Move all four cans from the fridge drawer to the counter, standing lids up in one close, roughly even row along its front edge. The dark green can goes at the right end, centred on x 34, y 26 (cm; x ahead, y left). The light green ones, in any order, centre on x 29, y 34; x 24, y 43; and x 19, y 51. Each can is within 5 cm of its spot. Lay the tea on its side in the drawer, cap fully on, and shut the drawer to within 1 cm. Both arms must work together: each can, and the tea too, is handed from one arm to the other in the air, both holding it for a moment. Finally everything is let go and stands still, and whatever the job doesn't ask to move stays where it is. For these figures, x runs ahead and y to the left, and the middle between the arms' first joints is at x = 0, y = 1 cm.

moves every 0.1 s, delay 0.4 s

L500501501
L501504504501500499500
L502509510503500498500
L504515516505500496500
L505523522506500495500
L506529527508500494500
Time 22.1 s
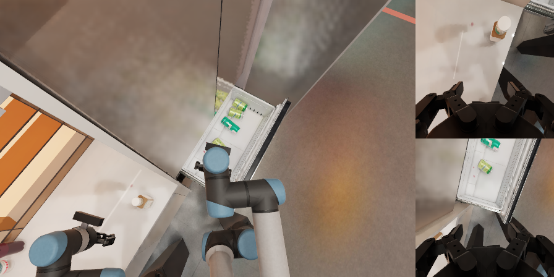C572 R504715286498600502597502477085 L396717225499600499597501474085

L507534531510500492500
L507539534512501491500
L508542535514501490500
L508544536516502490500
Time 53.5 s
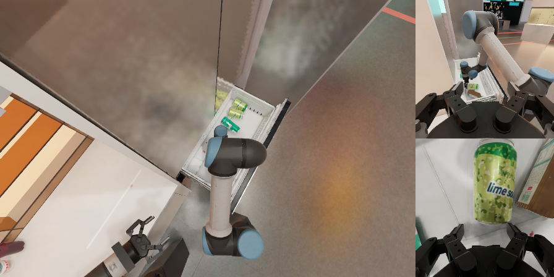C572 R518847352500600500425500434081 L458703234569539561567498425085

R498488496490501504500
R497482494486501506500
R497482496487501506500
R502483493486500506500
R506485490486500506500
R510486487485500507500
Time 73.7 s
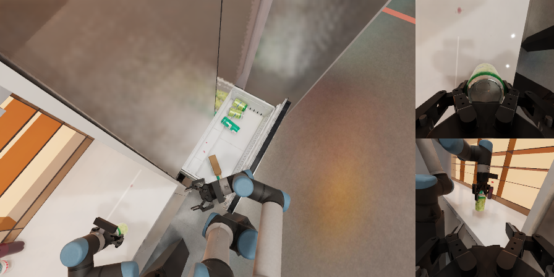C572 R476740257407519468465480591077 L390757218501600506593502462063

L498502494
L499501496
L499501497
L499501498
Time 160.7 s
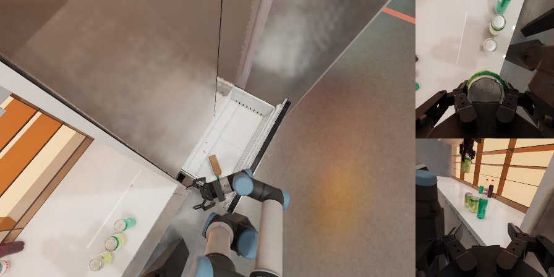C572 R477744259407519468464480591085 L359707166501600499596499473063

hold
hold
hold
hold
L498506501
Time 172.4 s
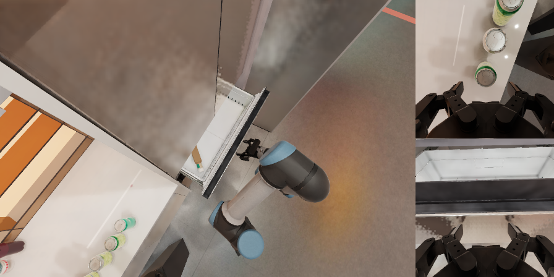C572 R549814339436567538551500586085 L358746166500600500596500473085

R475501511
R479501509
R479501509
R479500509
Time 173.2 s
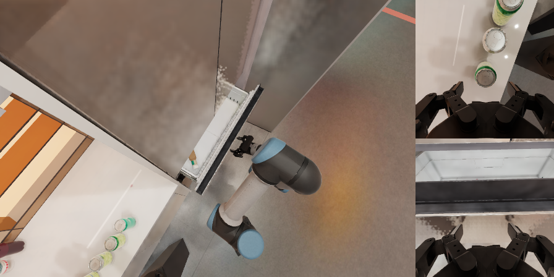C572 R540814345436567538551500586085 L359747166501600500596499473085

R476501512
R480501509
R480501509
R480500509
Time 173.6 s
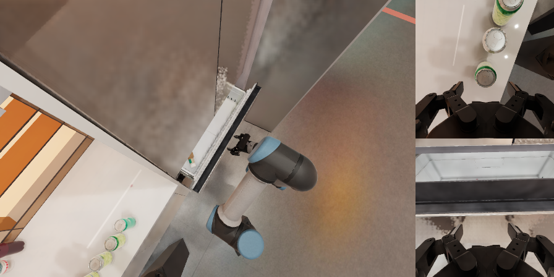C572 R535814348436567538551500586085 L359747166501600499596499473085

R478500510
R477500511
R476501511
R476501511
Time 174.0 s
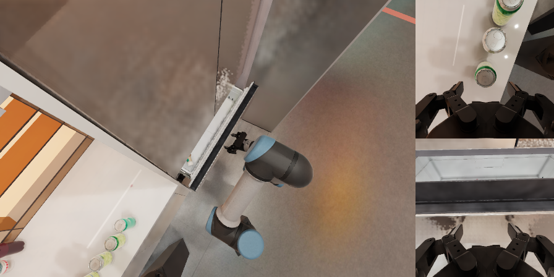C572 R531814350436567538551500586085 L359747166501600499596499473085

R476501512
R480501509
R480501509
R480501509
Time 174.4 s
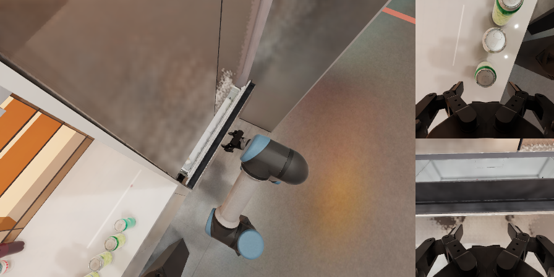C572 R526814353436567538551500586085 L359747166501600499596499473085

R479501510
R477501510
R477501511
R476501511
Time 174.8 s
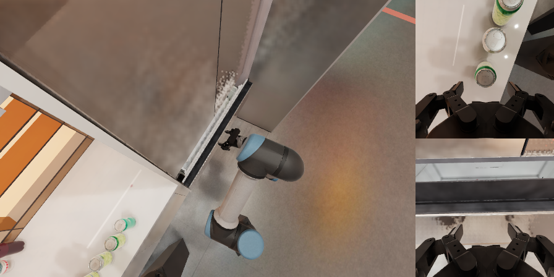C572 R521814356436567538551500586085 L359747166501600499596499473085

R477501511
R480501509
R481501508
R483501507
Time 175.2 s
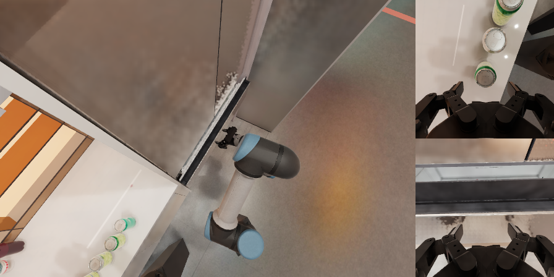C572 R516814358436567538551500586085 L359747166501600499596499473085

R484501507
R484501506
R485501506
R486501505
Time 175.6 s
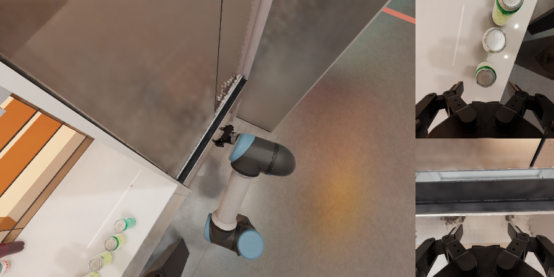C572 R512814361436567538551500586085 L359747166501600499596499473085

R487501504
R488501504
R489501503
R490501503
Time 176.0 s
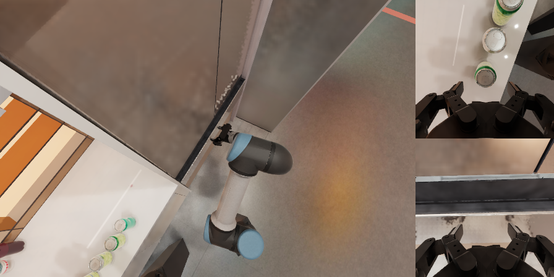C572 R509814363436567538551500586085 L359747166501600499596499473085

R491501502
R492501502
R492501502
R493501502
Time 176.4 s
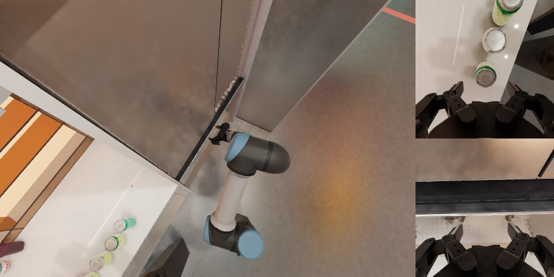C572 R506814364436567538551500586085 L359747166501600499596499473085

R493501501
R494501501
R494501501
R494501501
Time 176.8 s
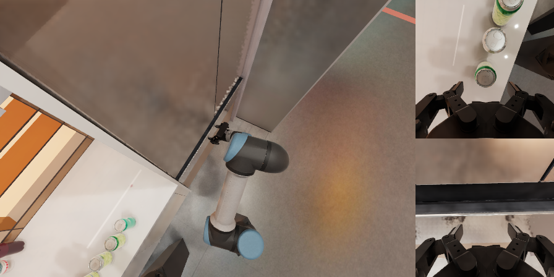C572 R505814365436567538551500586085 L359747166501600499596499473085

R494501501
R494501501
R494501501
R494501501
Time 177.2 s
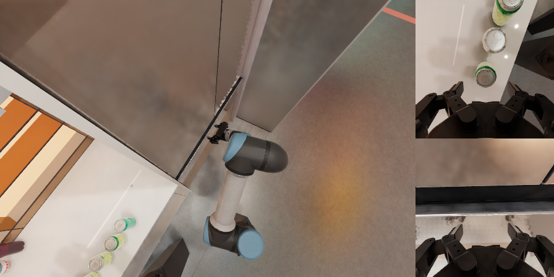C572 R504814366436567538551500586085 L359747166501600499596499473085

R494501501
R494501501
R495501500
R496501500
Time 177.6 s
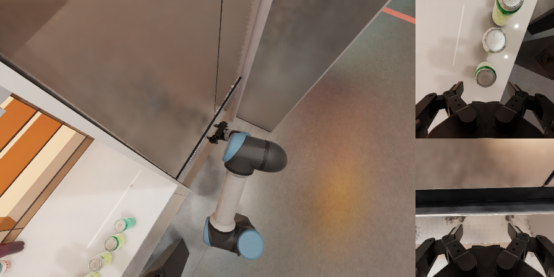C572 R503814366436567538551500586085 L359747166501600499596499473085

R497501499
R497501499
R497501499
R497501499
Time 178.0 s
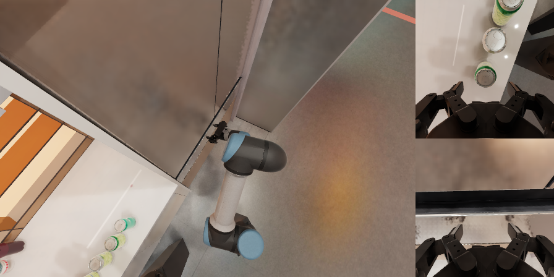C572 R502814367436567538551500586085 L359747166501600499596499473085

R498501499
hold
hold
hold
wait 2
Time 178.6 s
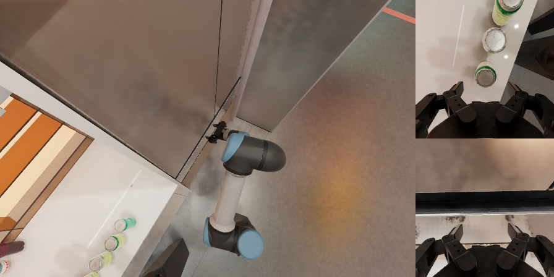C572 R502815367436567538551500586085 L359747166501600499596499473085

R513493495500499499500
R538479482
R560465468
R564461463500500500500
R551468469
R533477479
R519486488
R510491494
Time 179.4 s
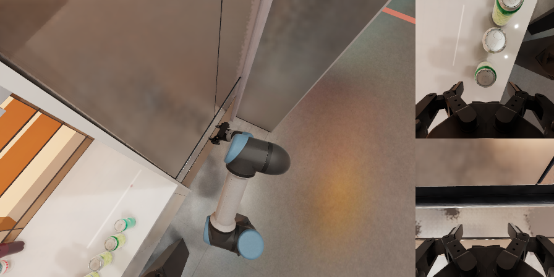C572 R508811363436567537550500587085 L359747166501600499596499473085

R505494498
R503496499
R502497500
R501498501
